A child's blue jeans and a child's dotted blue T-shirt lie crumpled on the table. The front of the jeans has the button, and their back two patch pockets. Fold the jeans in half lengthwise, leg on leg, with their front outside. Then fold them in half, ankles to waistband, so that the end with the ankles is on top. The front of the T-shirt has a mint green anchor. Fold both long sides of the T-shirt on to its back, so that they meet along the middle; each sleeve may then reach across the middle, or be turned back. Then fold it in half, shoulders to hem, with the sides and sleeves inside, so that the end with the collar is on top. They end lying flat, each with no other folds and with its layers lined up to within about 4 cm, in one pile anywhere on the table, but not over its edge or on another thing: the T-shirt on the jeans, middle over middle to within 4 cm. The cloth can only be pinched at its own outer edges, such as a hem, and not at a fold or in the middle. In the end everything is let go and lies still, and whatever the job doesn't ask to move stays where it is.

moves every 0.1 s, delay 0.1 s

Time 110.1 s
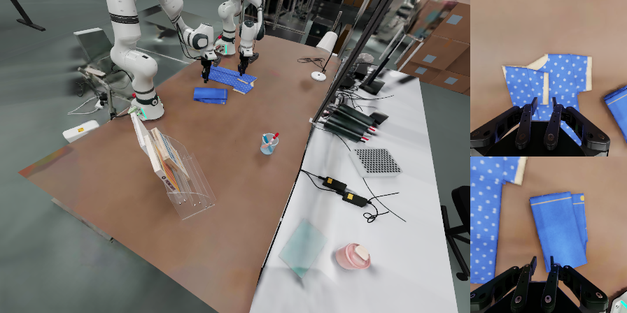C554 R462702564496599487482486403035e400556512 L532702602499600500447499415036e524559690

L499497501
hold
hold
hold
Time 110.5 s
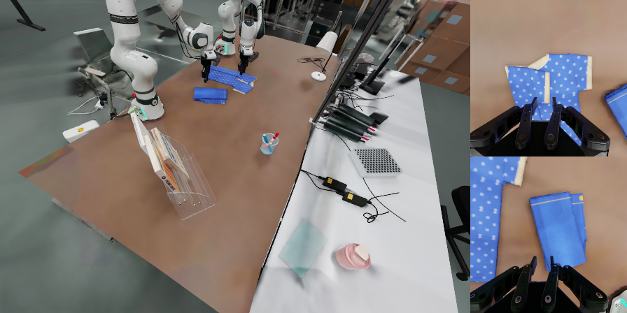C554 R461701564496599487481486403035e400556511 L532701603500600500446500416036e523558691

hold
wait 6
R500492511502492500505 L499495493500499500505
R499483521503484501505 L497489488500499500505
R498478533504476501500 L495485481
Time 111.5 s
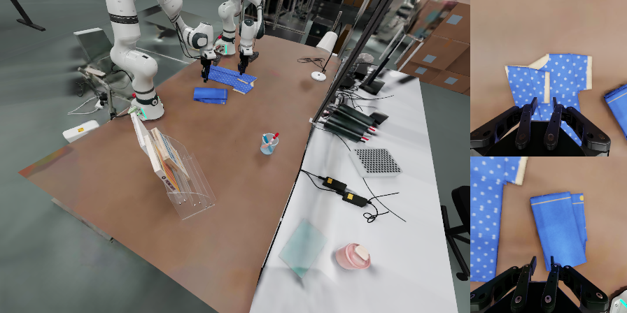C554 R461701565496599487484487402039e400556511 L532700603500600500447500415039e523558691

R498475540505473502500 L493482476500498500500
R497478544505471502500 L490484473
R497483546504471503500 L489488471
R496489547504471503500 L488493470501497500500
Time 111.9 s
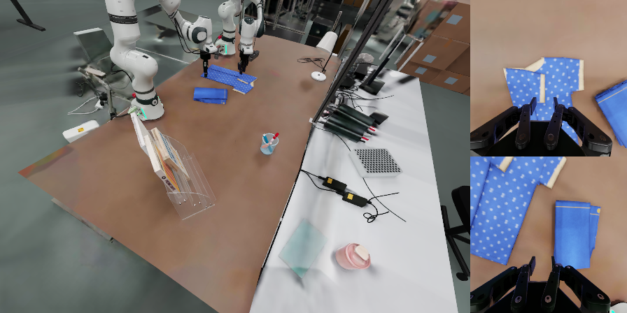C554 R460694577500600491512491401041e398556512 L531695596500600499447500415041e523558690

R496494549504471503500 L488497468501496500500
R496500550504471503500 L489501467501496501500
R497504551504471504500 L492504466501496500500
R497506552504471503500 L494506466501497500500
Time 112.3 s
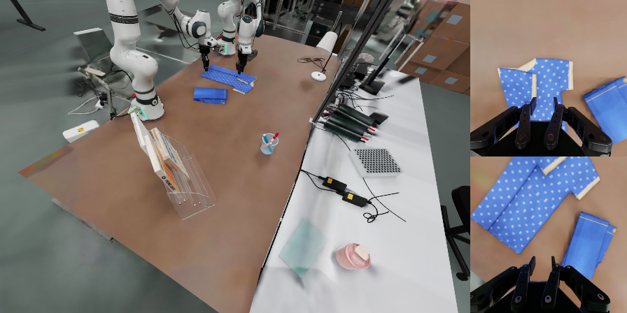C554 R459691590501600495540495408041e398557515 L526693589499600500449499414041e523560686

R498506553504472503500 L495507466500497499500
R498506553504472503500 L496508466500497499500
R499506554504472503500 L496509466501497498500
R499506553502471503500 L496510466501497498500
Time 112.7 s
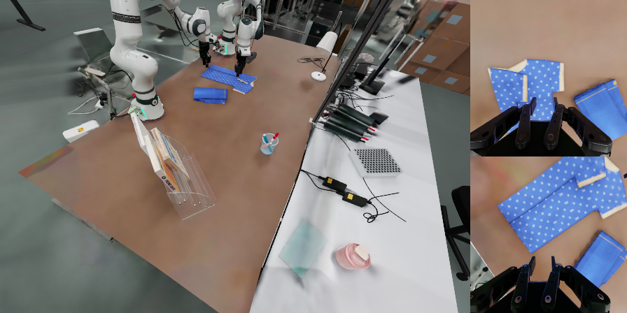C554 R457691602502600498561497421041e400560520 L524693582498600499450498413041e525563682

R499506553501471503500 L496512466501497498500
R500506540501479503500 L499511474501497498500
R501506537501481503500 L501514477501497497500
R502506534500482503500 L502515479500497497500
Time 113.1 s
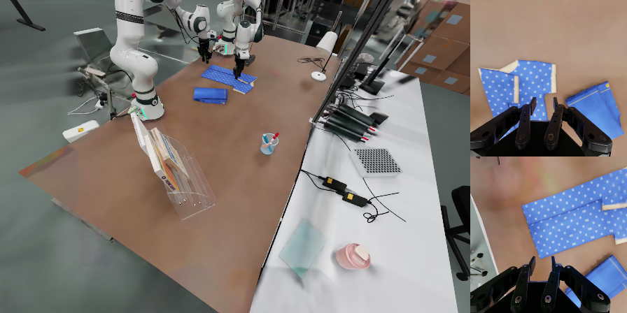C554 R456691615502600499578498438041e402564527 L521694575497600500452499412041e526567677

R502505533500482503500 L502516480500498497500
R502505527500486503500 L502513484500498497500
R502506524500487502500 L503513485500498497500
R502506521500488502500 L503512487500498497500
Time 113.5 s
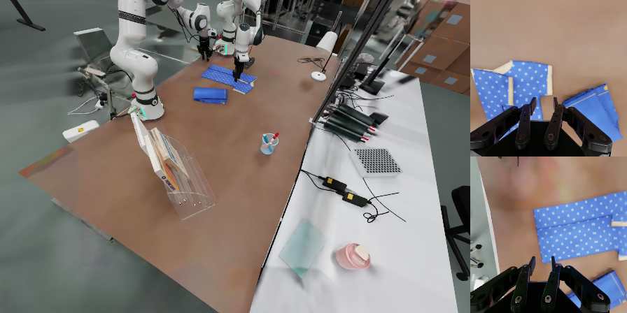C554 R456691622502600500587498450041e403567531 L521697571497600500453498412041e527570673

R502506519500489502500 L504512488500498497500
R502506518500490502500 L504511489500498497500
R502505516500491502500 L504511489500498497500
R502505515500491502500 L504511489500498497500
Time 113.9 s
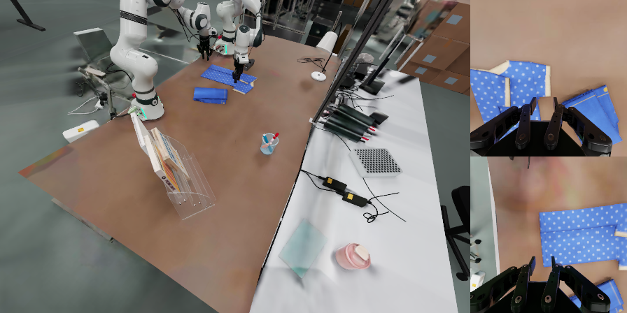C554 R455691626501600500591499458041e404569533 L520699570497600500453498412041e528572671

R502505515500491502500 L503511490500498496500
R502505514500492502500 L503510490500498496500
R502505512500493502500 L504509491500499496500
R503506509500495502500 L504507492500499497500
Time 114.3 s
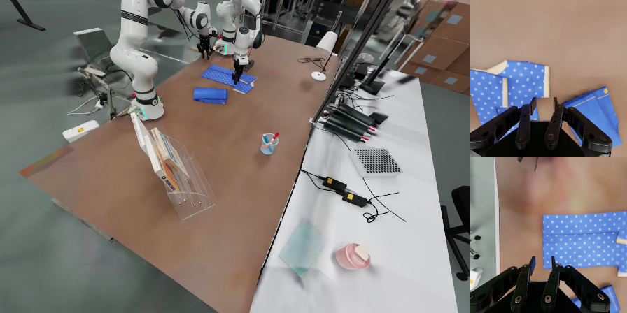C554 R455691629501600499593499463041e405571535 L520700569497600500454499411041e528573670

R503506507500496502500 L505506493500499497500
R502505505501497502500 L506506494500499497500
R502505505501497502500 L505505495500499497500
R501505505501497502500 L504505496500499497500
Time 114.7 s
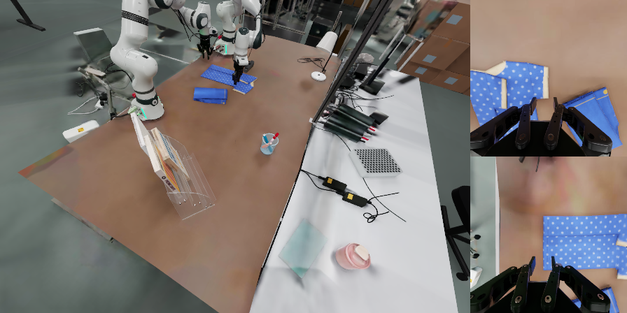C554 R455691630501600499593499464041e405571535 L520701568498600500454499411041e528573669

R501504504 L502504497
R501504504 L501502498
R500502503
hold
